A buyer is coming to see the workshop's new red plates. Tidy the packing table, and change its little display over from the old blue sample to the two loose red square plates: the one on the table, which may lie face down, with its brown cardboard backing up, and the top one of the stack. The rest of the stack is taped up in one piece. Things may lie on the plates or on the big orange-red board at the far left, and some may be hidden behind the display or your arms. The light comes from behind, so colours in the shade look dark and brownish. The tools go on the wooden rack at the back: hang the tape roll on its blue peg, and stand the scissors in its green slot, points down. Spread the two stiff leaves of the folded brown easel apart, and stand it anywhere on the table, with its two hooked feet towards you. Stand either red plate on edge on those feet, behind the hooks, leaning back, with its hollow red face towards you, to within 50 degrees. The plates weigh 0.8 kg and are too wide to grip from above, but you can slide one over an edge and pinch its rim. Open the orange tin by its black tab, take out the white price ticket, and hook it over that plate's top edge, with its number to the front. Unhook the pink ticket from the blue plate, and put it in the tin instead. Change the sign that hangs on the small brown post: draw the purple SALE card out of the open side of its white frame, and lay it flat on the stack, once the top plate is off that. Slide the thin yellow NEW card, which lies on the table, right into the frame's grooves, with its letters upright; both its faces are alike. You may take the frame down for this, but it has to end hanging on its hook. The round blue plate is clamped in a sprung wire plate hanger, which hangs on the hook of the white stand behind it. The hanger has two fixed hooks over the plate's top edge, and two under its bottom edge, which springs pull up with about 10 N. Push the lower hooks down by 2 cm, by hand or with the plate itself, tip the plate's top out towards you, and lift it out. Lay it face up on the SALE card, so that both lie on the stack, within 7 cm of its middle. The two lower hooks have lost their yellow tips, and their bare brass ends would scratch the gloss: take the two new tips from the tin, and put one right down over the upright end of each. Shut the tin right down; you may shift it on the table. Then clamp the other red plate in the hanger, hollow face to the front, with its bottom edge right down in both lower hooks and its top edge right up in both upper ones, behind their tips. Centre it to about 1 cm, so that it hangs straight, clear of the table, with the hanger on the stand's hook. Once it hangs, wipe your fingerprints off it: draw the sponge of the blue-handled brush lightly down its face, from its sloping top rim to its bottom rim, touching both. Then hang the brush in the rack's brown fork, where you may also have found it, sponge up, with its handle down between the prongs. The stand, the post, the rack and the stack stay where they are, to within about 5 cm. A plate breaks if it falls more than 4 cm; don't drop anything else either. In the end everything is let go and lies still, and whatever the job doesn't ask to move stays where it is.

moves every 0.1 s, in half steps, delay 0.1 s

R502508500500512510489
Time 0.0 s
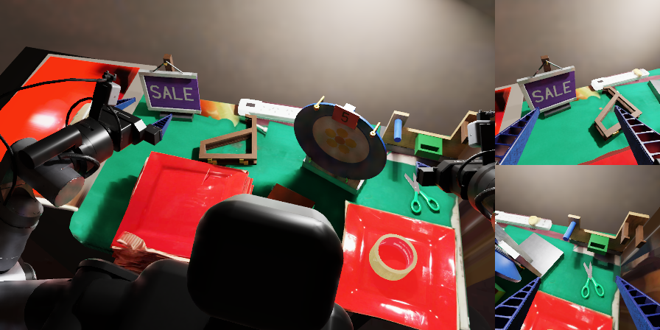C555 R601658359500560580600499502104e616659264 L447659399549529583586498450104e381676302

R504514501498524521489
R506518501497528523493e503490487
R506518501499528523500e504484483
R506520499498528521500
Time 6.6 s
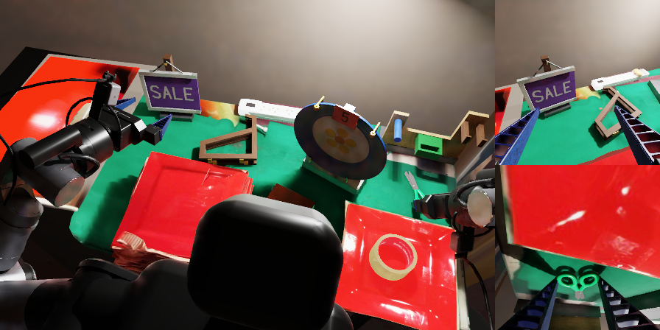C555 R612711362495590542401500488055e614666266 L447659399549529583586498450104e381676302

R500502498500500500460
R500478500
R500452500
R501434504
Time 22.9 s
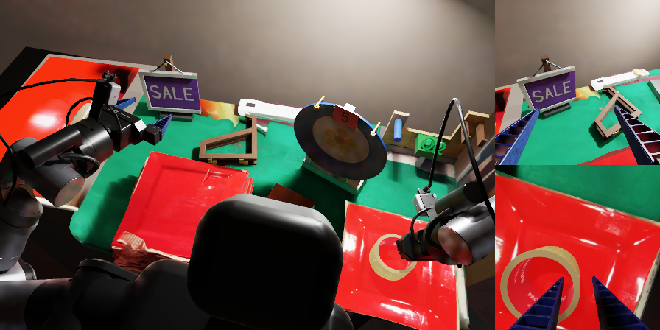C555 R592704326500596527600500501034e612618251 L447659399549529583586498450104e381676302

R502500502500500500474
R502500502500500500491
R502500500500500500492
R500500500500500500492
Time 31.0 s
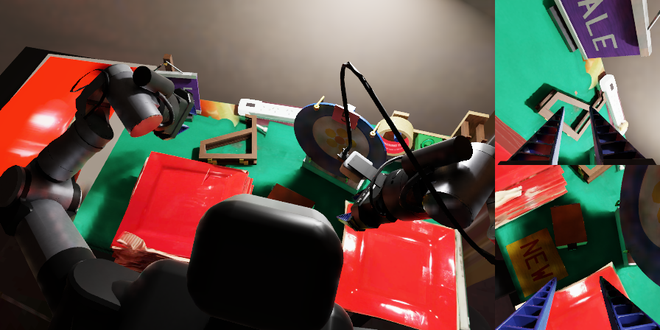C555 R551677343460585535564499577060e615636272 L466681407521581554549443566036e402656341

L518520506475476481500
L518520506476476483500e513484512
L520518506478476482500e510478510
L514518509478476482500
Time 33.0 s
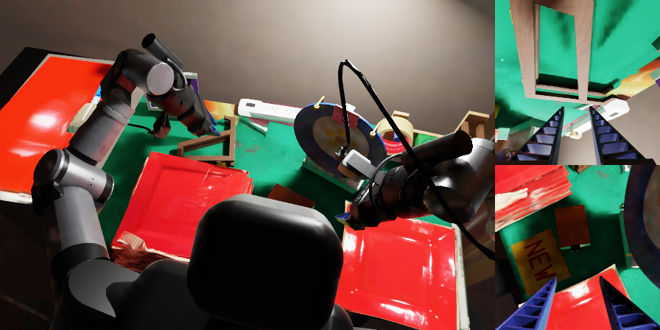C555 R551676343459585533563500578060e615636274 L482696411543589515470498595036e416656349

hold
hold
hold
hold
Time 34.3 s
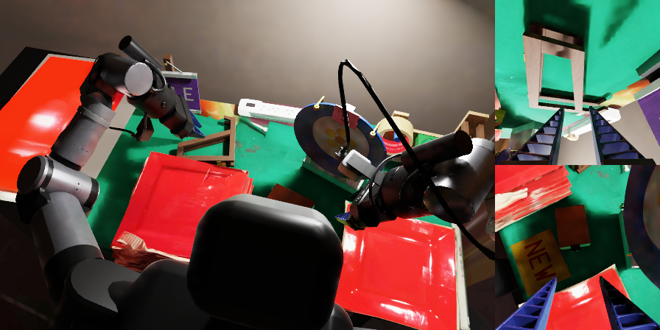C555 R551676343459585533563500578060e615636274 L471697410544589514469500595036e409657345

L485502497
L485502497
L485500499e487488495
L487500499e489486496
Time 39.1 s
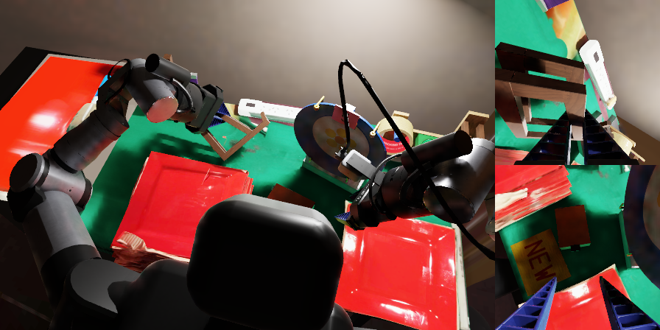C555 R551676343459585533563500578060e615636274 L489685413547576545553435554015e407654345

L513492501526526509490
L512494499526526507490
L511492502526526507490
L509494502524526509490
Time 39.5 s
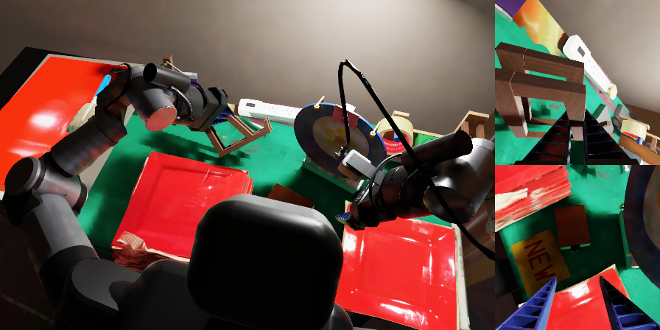C555 R551676343459585533563500578060e615636274 L491683413552570550565430529015e405655343

L509494504526526509490
L509494504526526507490e494518493
L507496503526526507490e494518493
L511496502526526507490
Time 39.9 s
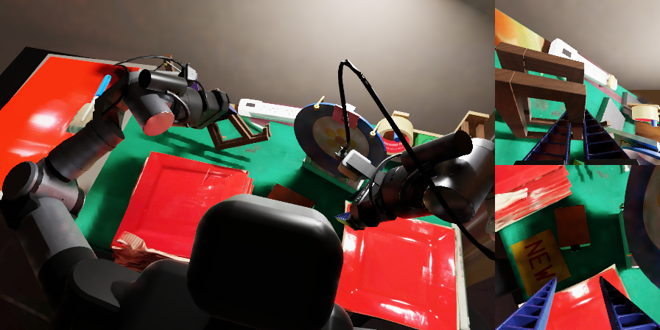C555 R551676343459585533563500578060e615636274 L493682414558563552573432502015e403657342

L511498502526524507490
L509498502526524507490
L509500502526526507490
L511502502526524507490
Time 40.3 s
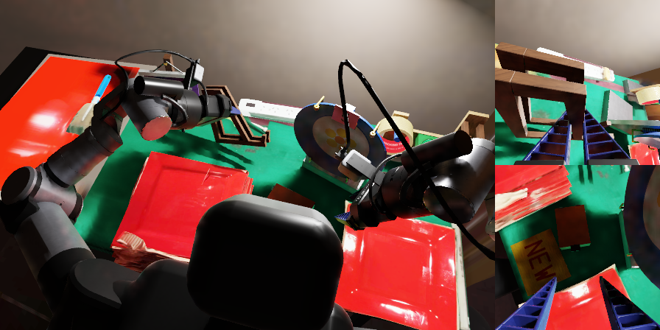C555 R551676343459585533563500578060e615636274 L496682414565556552574438474015e402660340

L511506504524524507490
L515510501526526507490
L515514501526524507490
L518520496524524507490
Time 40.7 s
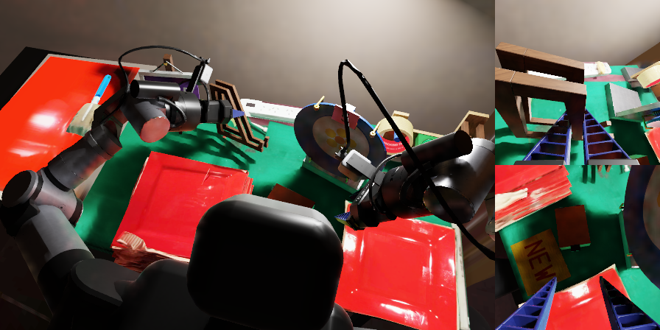C555 R551676343459585533563500578060e615636274 L498682415571550549570450449015e401662339

L520520496524526505490
L516524499519520502490
L510522500513512501490
L508520498509508502490
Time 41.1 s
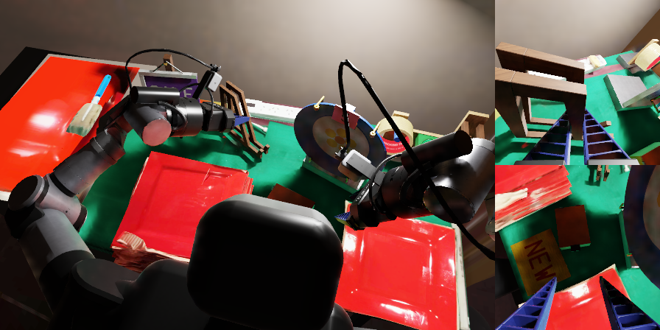C555 R551676343459585533563500578060e615636274 L502686414577545545562463431015e402666339

L506512499506504501490
L502512500
L502514500
L502516500
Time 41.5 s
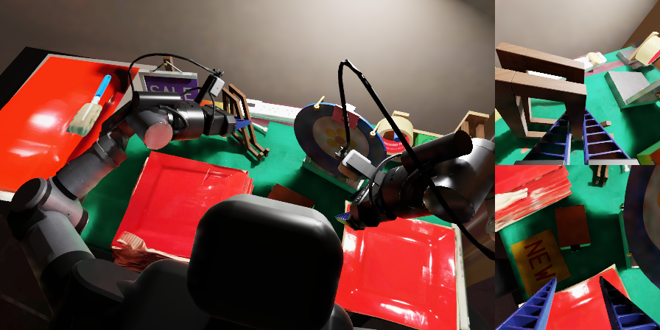C555 R551676343459585533563500578060e615636274 L503689414578544544560466428015e403668338

L500516500
L500510500
L500506500500500500522
L500502500500500500522
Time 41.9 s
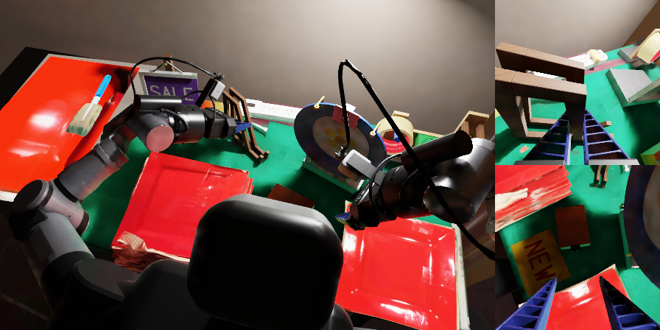C555 R551676343459585533563500578060e615636274 L503691414578544544560466428015e403669338

L500502500500500500517
hold
hold
hold
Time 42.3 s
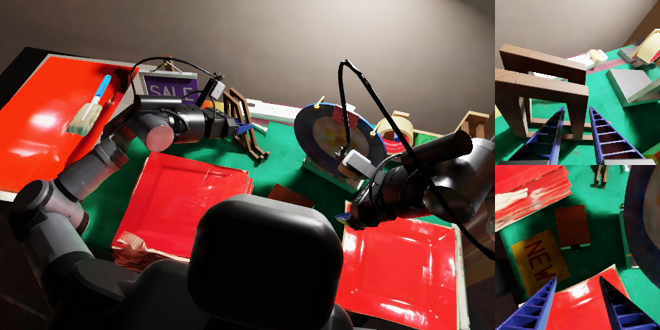C555 R551676343459585533563500578060e615636274 L503691414578544544560466428035e402668337

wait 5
L465478481498498500500
L431456464495494503500
L445446473492482508464
L479454486486472511464
L496454493485472514478
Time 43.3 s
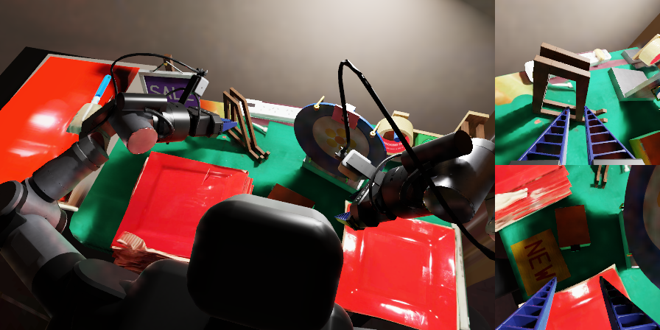C555 R551676343459585533563500578060e615636274 L493684410571550549569463437012e395661334

L500454498485470514500
L503454503486470511500
L509456504486470509500
L510462510484468510500
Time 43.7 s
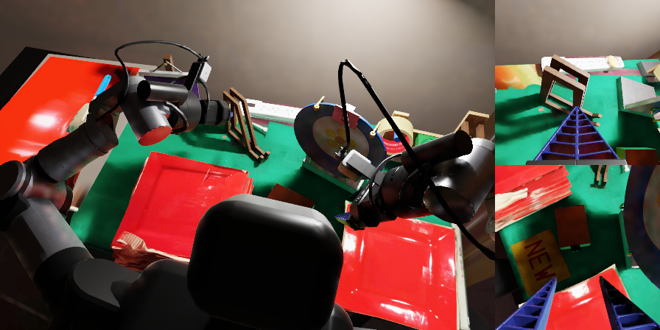C555 R551676343459585533563500578060e615636274 L492676410554562557584463460000e401652341

L511462512483468508500
L509466512485468507500
L509470514485466507500
L511480514488466509500
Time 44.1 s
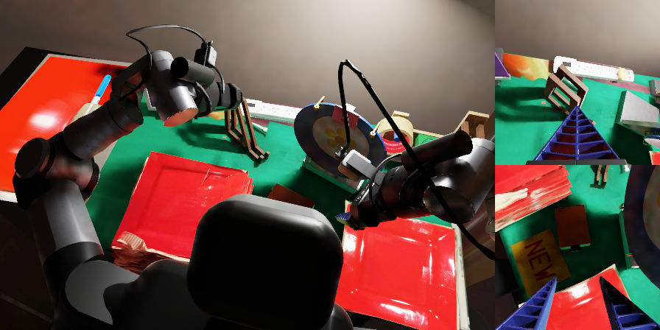C555 R551676343459585533563500578060e615636274 L493671412538571559592465483000e413646348

L509486514490466510500
L507494513490466510500
L507496513490464510500
L506498511488464511500
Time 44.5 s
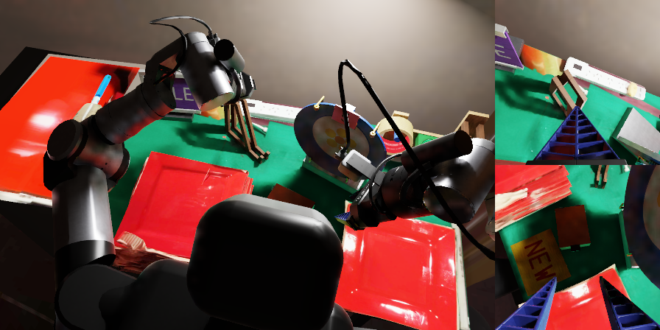C555 R551676343459585533563500578060e615636274 L495668415515579559595472513000e430639353

L506500511488464511500e573452498
L502498508495478505500e538458494
L500498508495478505500
L499502506491468506500
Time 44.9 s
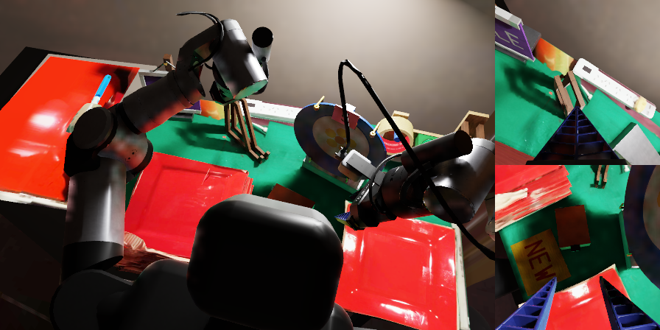C555 R551676343459585533563500578060e615636274 L496669416499583555592479534000e444632353

L503504505489464506500
L499502506489462506500
L499500504493476504500e559474479
L498496500498492500500e516482490
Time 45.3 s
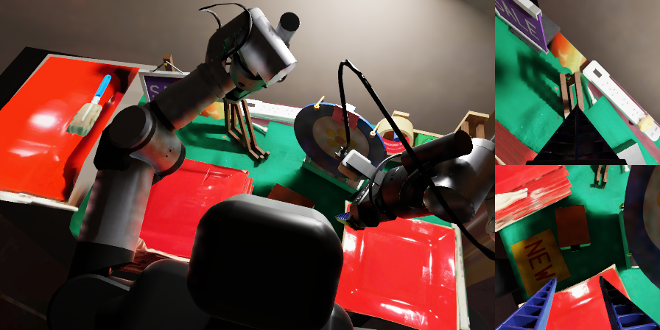C555 R551676343459585533563500578060e615636274 L497670417483587546582486555000e458628350

L493494504
L498496500
hold
hold
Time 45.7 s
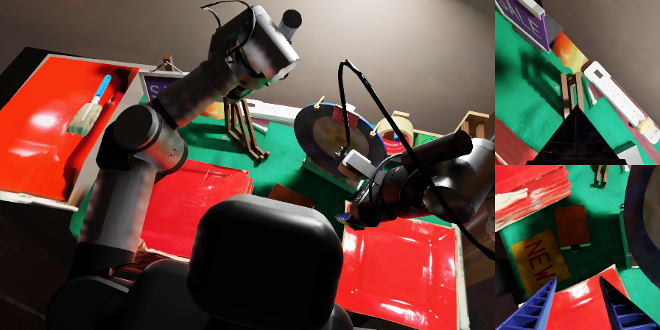C555 R551676343459585533563500578060e615636274 L497670417482587546581486557000e460627349

L497502503
L493506506
L491510506
L491510506
L493510508
L493510508e492490500
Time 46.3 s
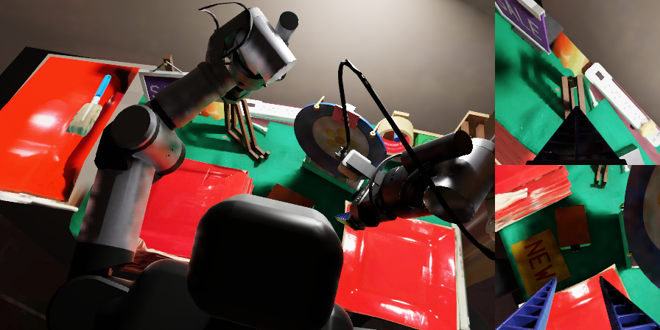C555 R551676343459585533563500578060e615636274 L496672418482587546581486557000e459627350

L493510508e493488497
L492504512
L498506509
L497508507
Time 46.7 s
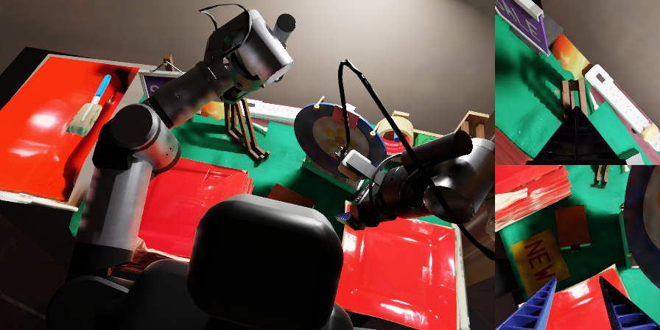C555 R551676343459585533563500578060e615636274 L495674420482587546581486557000e458626350

L495512507
L493514508
L492518508
L491520506
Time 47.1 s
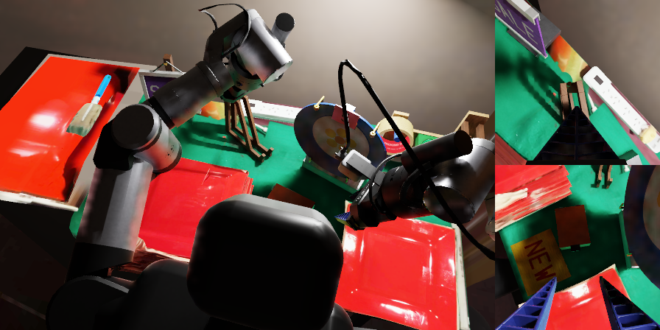C555 R551676343459585533563500578060e615636274 L495674422483587547581485557000e459627350

L491520506e498496500
L492516502e498494498
L500500500500500500500
L500500500500500500500
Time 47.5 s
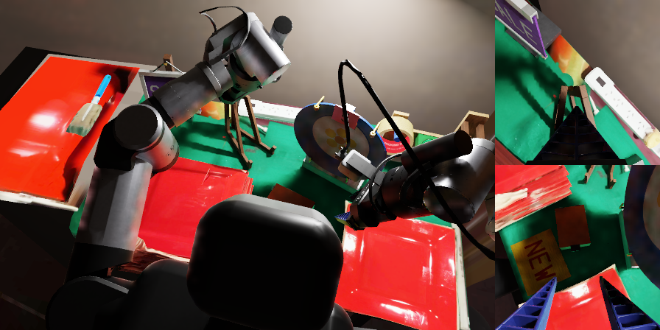C555 R551676343459585533563500578060e615636274 L494677423483587546581486557000e459626349

hold
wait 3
L494504501500500502514
L490506502500500502511
L490506500500500500509
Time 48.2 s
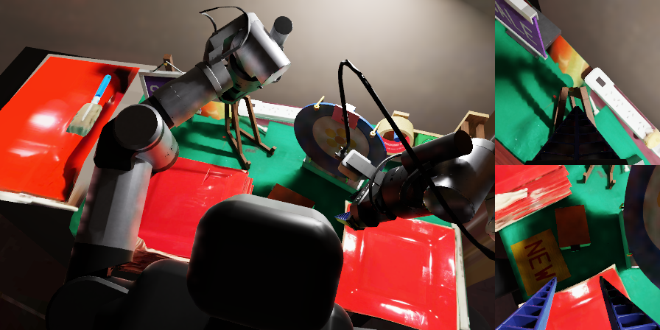C555 R551676343459585533563500578060e615636274 L494677423482587547581486557001e458626349

L494506499
L493508497498500500512
L491510498498500500512
L491510498498498500510
